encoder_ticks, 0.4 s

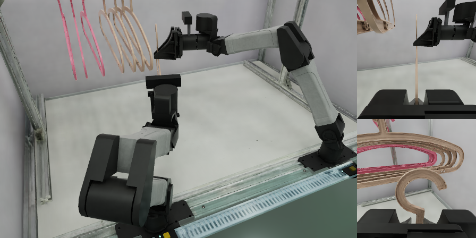R joints 30 127 107 19 -42 3, 489 107 239, 32 95 -1, 95 -32 -6, 24. L joints -35 46 15 28 -18 -2, 282 168 163, 95 -30 -5, -30 -95 1, 3. Camera -414 422 629, 75 -33 -58, -41 -91 0
2390,3495,3265,2270,1573,2078,24,1650,2568,2214,2368,1845,2030,3

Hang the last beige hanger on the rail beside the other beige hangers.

2393,3496,3267,2255,1565,2082,46,1647,2573,2213,2357,1837,2031,0
